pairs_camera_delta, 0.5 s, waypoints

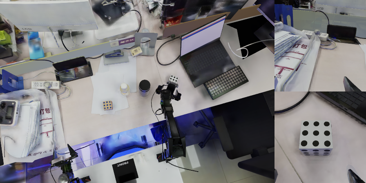R 223 -21 1394, 29 -55 78, 92 37 -8, 88. L -463 348 1248, -37 -89 27, 93 -38 2, 88. Camera 1444, 0 -20 -98

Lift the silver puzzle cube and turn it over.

R: position x=+30 y=-53 z=+59 rotation rx=+0.0 ry=+0.3 rz=+0.9
